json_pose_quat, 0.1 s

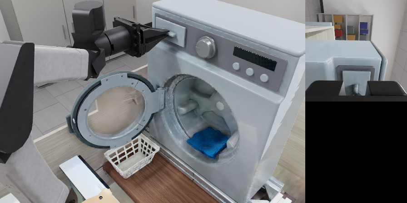R 402 120 426, 100 -1 -1, 1 1 100, 5. Camera -41 -324 688, 54 59 -60, 74 -67 0
{"arm": {"position": [0.402, 0.120, 0.426], "rotation": [0.503, 0.502, 0.503, 0.491], "gripper": 0.005}}

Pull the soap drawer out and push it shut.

{"arm": {"position": [0.404, 0.123, 0.425], "rotation": [0.500, 0.500, 0.506, 0.493], "gripper": 0.042}}
